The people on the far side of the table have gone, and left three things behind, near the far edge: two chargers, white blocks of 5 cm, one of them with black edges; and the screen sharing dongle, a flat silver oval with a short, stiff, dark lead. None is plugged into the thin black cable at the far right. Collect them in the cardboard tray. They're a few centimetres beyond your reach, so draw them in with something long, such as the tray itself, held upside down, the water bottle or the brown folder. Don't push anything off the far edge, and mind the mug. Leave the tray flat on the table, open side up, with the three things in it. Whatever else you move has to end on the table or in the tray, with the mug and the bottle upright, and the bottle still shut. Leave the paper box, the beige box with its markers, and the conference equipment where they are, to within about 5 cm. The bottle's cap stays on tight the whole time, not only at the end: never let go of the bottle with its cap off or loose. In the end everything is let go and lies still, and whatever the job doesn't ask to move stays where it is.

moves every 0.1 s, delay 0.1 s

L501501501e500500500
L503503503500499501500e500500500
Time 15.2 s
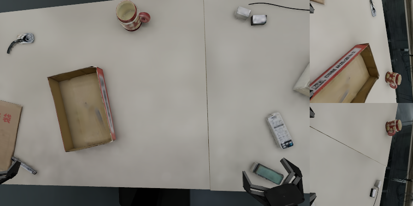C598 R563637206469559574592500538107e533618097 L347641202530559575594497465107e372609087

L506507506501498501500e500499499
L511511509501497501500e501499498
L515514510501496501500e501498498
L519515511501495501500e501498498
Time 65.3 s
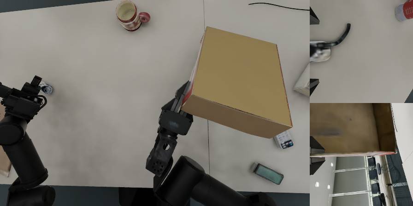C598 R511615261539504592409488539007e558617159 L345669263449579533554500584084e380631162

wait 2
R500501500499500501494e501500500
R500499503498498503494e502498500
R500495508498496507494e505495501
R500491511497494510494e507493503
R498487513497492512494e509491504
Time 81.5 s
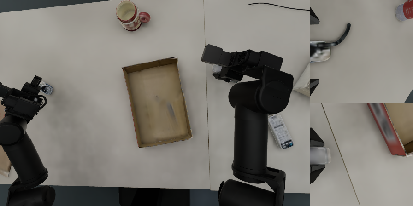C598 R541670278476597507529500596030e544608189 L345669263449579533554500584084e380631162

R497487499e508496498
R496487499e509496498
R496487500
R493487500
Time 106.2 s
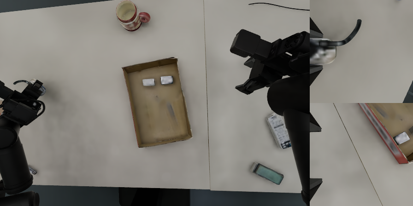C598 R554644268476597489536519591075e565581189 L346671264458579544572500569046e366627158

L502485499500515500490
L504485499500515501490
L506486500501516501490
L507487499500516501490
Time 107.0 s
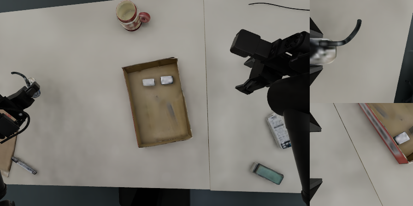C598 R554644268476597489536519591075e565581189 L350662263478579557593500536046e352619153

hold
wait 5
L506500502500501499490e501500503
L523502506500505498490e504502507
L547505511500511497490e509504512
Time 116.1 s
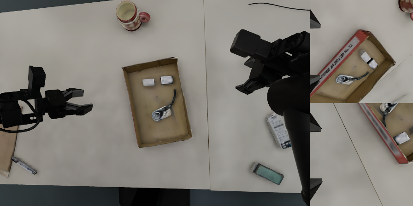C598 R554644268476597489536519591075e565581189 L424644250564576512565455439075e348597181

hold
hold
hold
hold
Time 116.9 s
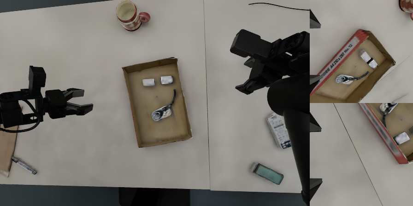C598 R554644268476597489536519591075e565581189 L425644250564576511565455439075e349597181

done
